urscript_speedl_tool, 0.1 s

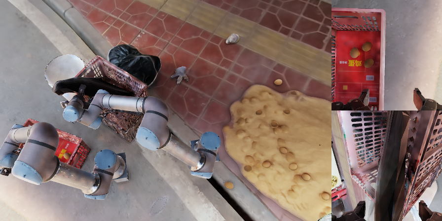R -526 1234 712, -13 62 78, -34 71 -62, 87. L -915 1397 290, 0 100 0, -34 0 -94, 75. Camera 1650, 0 90 43, 100 0 0

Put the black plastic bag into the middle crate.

speedl(in_tool([0.162, 0.016, -0.204, 0.00, 0.00, 0.00]), a=5) # right
rq_move(0) # right
speedl(in_tool([0.000, 0.000, 0.000, 0.00, 0.00, 0.00]), a=5) # left
rq_move(38) # left
